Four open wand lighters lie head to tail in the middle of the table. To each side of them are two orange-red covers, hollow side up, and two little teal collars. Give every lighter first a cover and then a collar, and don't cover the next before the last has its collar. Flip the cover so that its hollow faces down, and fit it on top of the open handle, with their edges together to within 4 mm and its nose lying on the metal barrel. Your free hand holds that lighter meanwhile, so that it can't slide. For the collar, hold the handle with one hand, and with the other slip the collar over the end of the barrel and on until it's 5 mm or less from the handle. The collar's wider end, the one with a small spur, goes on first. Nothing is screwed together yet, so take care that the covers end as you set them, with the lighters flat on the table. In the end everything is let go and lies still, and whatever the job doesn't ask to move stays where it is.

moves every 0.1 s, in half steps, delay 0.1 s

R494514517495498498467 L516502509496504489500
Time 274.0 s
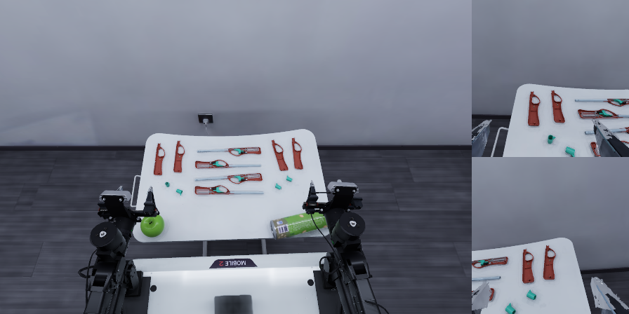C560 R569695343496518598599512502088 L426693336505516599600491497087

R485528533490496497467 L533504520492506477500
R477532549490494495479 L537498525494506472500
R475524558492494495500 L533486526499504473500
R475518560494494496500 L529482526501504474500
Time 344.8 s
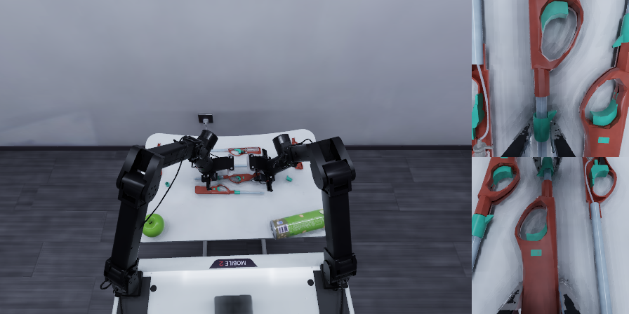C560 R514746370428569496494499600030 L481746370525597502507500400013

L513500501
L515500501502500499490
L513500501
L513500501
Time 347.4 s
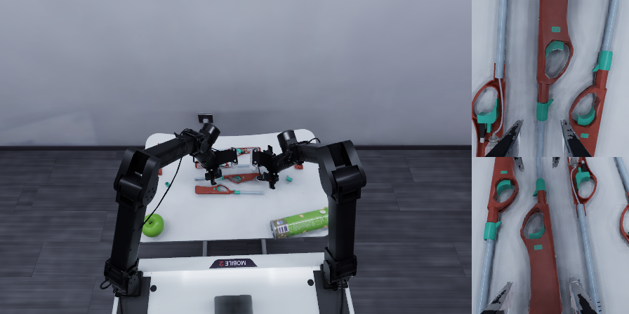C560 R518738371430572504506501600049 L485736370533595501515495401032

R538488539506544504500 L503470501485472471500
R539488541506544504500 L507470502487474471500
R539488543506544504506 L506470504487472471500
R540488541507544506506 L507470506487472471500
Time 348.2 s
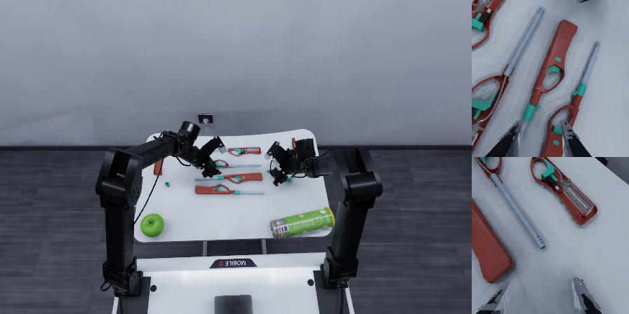C560 R534739379443573539557501582054 L485728370562579501543468415032

R543486542508544505500 L505468507488472468500
R543486542508544504500 L505466509489474470500
R543484542508544504500 L506466511489474470500
R544484539508544504500 L505466509489472470500
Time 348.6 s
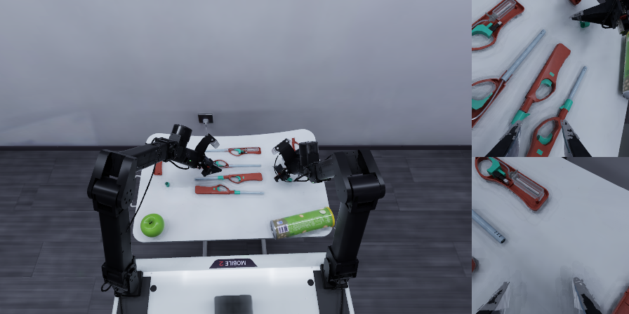C560 R542739384456573553577500564054 L485725370574567507550452428032

R544484539508544504500 L505466509488472468500
R547484540508544504500 L504464511488472468500
R547484540508544505500 L502464512489472470514
R546486538508544504500 L502464512489474470514
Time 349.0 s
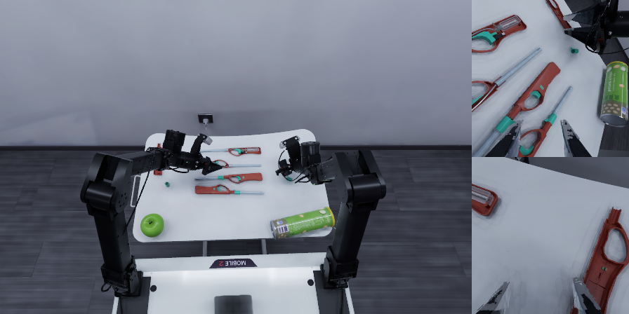C560 R552739389475573564593499538054 L486720370583553516552435444037

R529488528508530504500 L503472509497482480509
R525490527508526504500 L502474510498484482500
R523488528508524504500 L501474508498484482500
R525490527507526502500 L501474508496484482500
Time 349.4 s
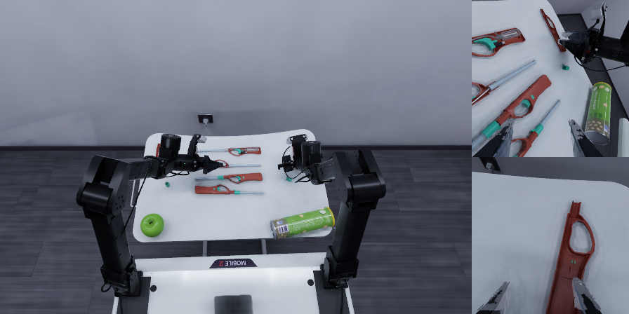C560 R558740392487573567598499520054 L486718370586545524551427455046

R517488524507518502500 L502476510499490485500
R514490520507514502500 L502478510500492487500
R514490520508514504500 L500482506500492489500
R516490522507516502500 L498484505500490489500
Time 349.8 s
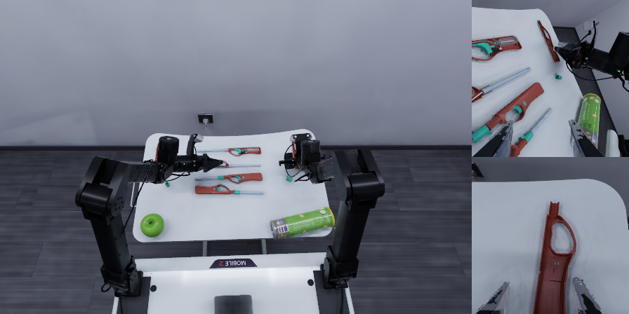C560 R560740393494572569599499511054 L486716371588540528548422460046

R515488524507516502500 L498482507500490489500
R516488522507516502500 L499480509500490489500
R513490517505512502500 L500482511502492493500
R507492514505506502500 L499486509503494497500
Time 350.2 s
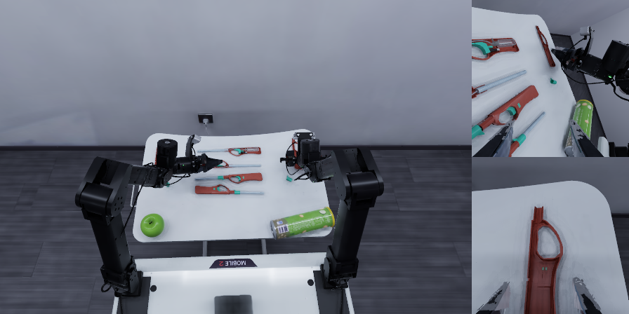C560 R563739395500572570600498502054 L486715371588535531545418465046

R503492514505502502500 L499488509506496498500
R500490513505502502500 L500490506506498498500
R500490513505502502500 L500490506
R500490513507502502500 L500492504
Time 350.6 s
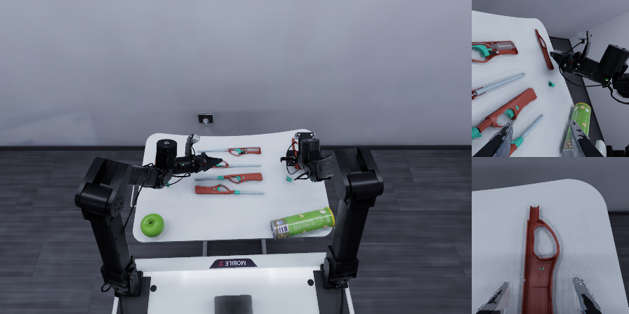C560 R564740395501572569600499500054 L486714371588534532545417466046

R500488513507500502500 L500494504
R500490513 L500496504
R501494508
R500496504
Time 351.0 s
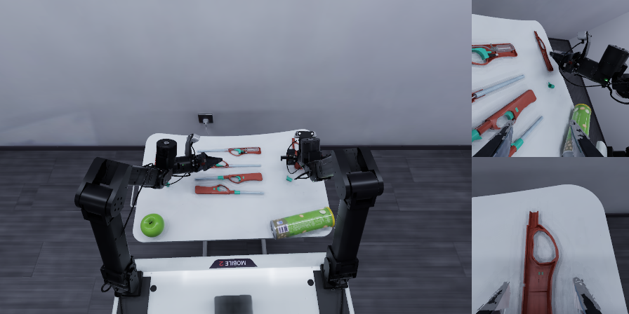C560 R564739396501571571600499500054 L486713372588534533545418465046

hold
hold
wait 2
R499516515 L498492501495490491500
R500530530 L498484501491480480500
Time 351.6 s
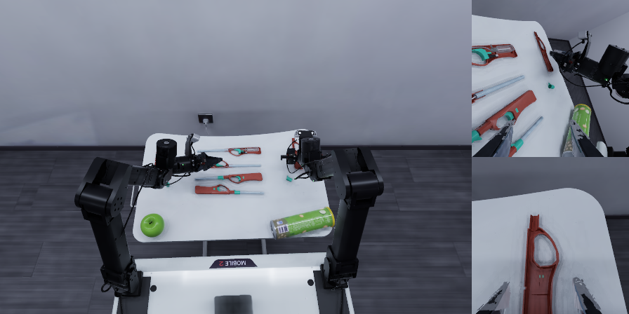C560 R564739397501570571600499500054 L486713372588533534544417465046

R500534534 L501478502486474473500
R500528534 L503474503485472469500
R500518528 L501476504482470468500
R499514522 L500478504482470468500
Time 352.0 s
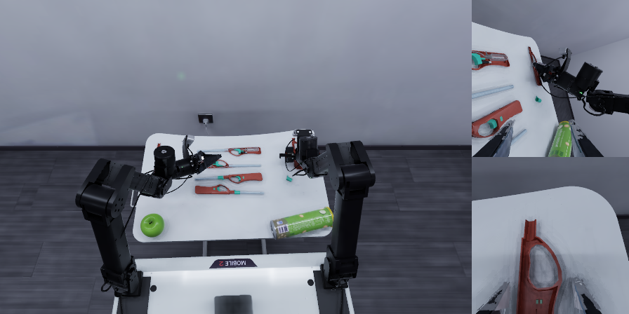C560 R564746403501571571600500499054 L486708372586521547534408479046

R500506511 L497480503482470468500
R500500504 L497480503482470468500
L497480503481468466500
L497480503481468466500
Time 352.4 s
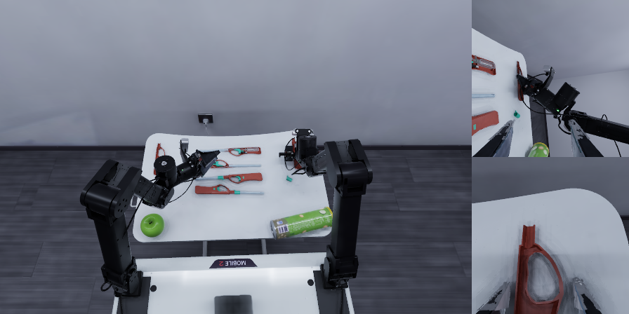C560 R564746404501570571600500499054 L486704373578510561518402494046

R500498500500500500471 L495482504482470468500
R501498502500500500471 L495482504483470470500
R500478500500500500482 L497492503487482481500
R498456501500500500489 L496498501493492492500
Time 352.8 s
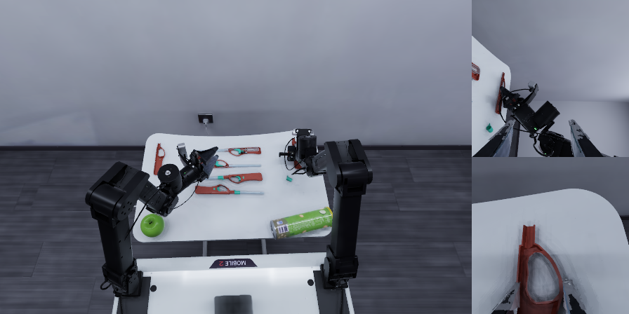C560 R564746404501571571600500499036 L486701373569504573501400505046

R482436498500500511490 L496500501
R464432494499500522490 L498502501
R466454493499500520490 L497506499
R456470491497500527490 L497506499
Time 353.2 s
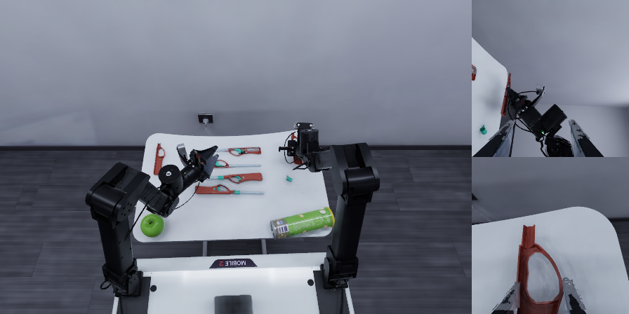C560 R560736404496570572600506500036 L485700373568504573500400505046

R445474488496500536490 L497504499
R432468489496500542490
R430466489497500544490
R431468487497500544490
